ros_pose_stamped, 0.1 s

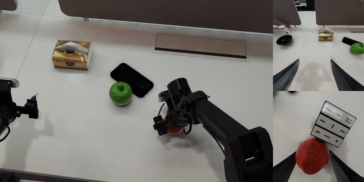R 293 -164 39, 23 11 -97, 43 -90 0, 81. L 267 322 166, 88 1 -48, 0 -100 0, 88. Camera -180 -91 960, 54 6 -84, 12 -99 0
right_pose: {position: {x: 0.2935, y: -0.1639, z: 0.0388}, orientation: {x: -0.967, y: -0.219, z: -0.125, w: 0.031}}
right_gripper: {position: 0.0815}
left_pose: {position: {x: 0.2671, y: 0.3221, z: 0.1663}, orientation: {x: -0.859, y: -0.001, z: -0.512, w: 0.003}}
left_gripper: {position: 0.0878}

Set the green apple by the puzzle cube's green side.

right_pose: {position: {x: 0.2917, y: -0.1649, z: 0.0453}, orientation: {x: -0.967, y: -0.219, z: -0.125, w: 0.031}}
right_gripper: {position: 0.0823}
